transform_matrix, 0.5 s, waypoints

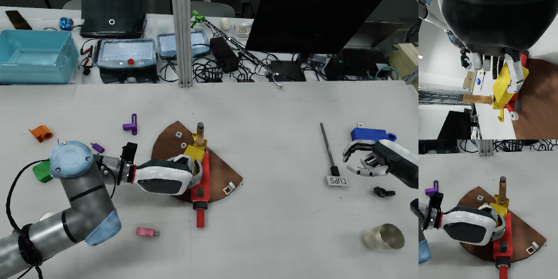R 460 -505 226, 16 97 -20, 95 -21 -24, 38, tips -29 109 192, -30 162 193, -52 159 185, -19 106 114, -62 116 85. L 510 -9 121, 46 -23 -86, 46 89 0, 63, tips -66 -92 182, -64 -173 186, -84 -159 173, -37 -102 119, -79 -117 77. Camera 186 -29 844, 50 -7 -86, -6 -100 5
right matrix: 0.273 0.948 0.163 0.460 0.150 -0.209 0.966 -0.505 0.950 -0.240 -0.199 0.226; gripper: 0.038; thumb: -0.029 0.109 0.192; index: -0.030 0.162 0.193; middle: -0.052 0.159 0.185; ring: -0.019 0.106 0.114; little: -0.062 0.116 0.085
left matrix: -0.765 0.455 0.455 0.510 0.393 0.890 -0.230 -0.009 -0.510 0.003 -0.860 0.121; gripper: 0.063; thumb: -0.066 -0.092 0.182; index: -0.064 -0.173 0.186; middle: -0.084 -0.159 0.173; ring: -0.037 -0.102 0.119; little: -0.079 -0.117 0.077

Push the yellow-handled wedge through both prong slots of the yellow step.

right matrix: 0.274 0.948 0.163 0.460 0.149 -0.209 0.966 -0.505 0.950 -0.240 -0.199 0.226; gripper: 0.042; index: -0.030 0.161 0.193; ring: -0.018 0.106 0.114
left matrix: -0.764 0.457 0.456 0.514 0.394 0.890 -0.231 -0.012 -0.511 0.003 -0.859 0.121; gripper: 0.017; index: -0.064 -0.173 0.185
